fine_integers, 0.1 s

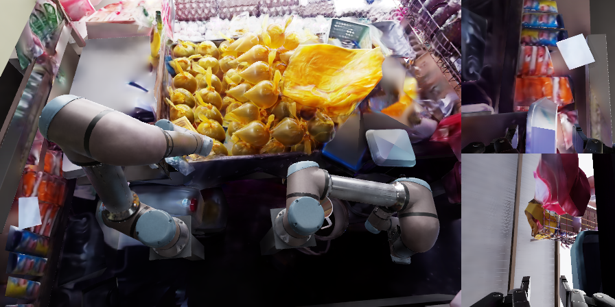R 165 -798 2, 52 -22 82, 84 -2 -54, 37. L 316 464 106, -20 96 -17, -5 16 99, 67. Camera -158 11 1025, 45 -3 -89, -8 -100 -1
16512,-79807,217,-2758,6165,-16022,3729,31620,46439,10638,2505,-22980,-19393,6676

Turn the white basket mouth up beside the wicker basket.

18986,-78490,-2390,-3301,3648,-16408,3699,31133,47752,10172,2203,-22763,-19750,6648
